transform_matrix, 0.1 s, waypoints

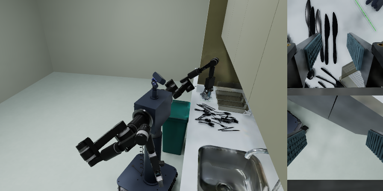R 344 -493 63, 27 2 -96, 63 -76 16, 84. L 347 587 100, 1 1 -100, 39 92 1, 40. Base. Head 47 35. Camera 629 -1169 1005, -44 76 -47, 87 50 0
right matrix: 0.729 0.630 0.266 0.344 0.650 -0.760 0.017 -0.493 0.213 0.160 -0.964 0.063; gripper: 0.084
left matrix: -0.920 0.393 0.009 0.347 0.393 0.920 0.005 0.587 -0.007 0.008 -1.000 0.100; gripper: 0.040
base: 0.000 0.000 0.000
head: 0.813 0.609

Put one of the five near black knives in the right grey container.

right matrix: 0.731 0.629 0.265 0.344 0.649 -0.761 0.017 -0.493 0.212 0.159 -0.964 0.063
left matrix: -0.923 0.385 0.015 0.348 0.386 0.923 0.005 0.588 -0.012 0.010 -1.000 0.087; gripper: 0.042
base: -0.001 0.000 0.001
head: 0.811 0.608
